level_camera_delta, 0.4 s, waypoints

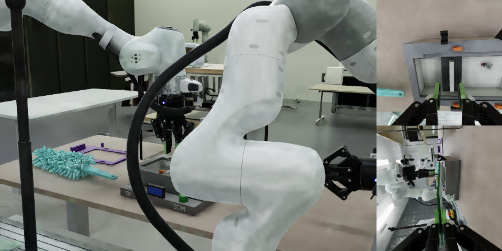R 300 330 968, -88 10 47, 9 100 -4, 5. L -44 337 1172, 2 100 3, 84 0 -54, 34. Camera 458, 0 22 98, 100 0 0

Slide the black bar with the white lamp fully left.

R500500500500500500495 L503512495497500501501
